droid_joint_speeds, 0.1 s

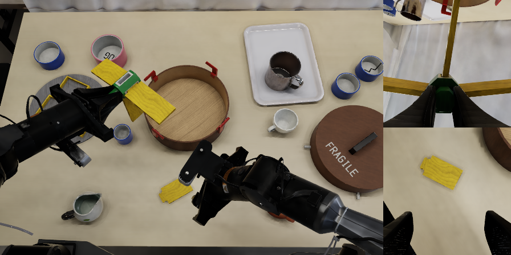R joints 56 78 -51 4 43 -4, 160 -32 158, 17 35 -92, 86 -51 -4, 68. L joints -1 64 -38 -80 41 -96, 299 154 276, 66 -65 -38, 62 76 -20, 18. Camera 8 -16 849, 37 3 -93, 3 -100 -1

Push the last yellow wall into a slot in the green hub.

[-0.07, 0.05, 0.09, 0.36, -0.04, 1.00, 0.31, 0.02, -0.01, 0.01, -0.01, 0.02, 0.04, 0.99]
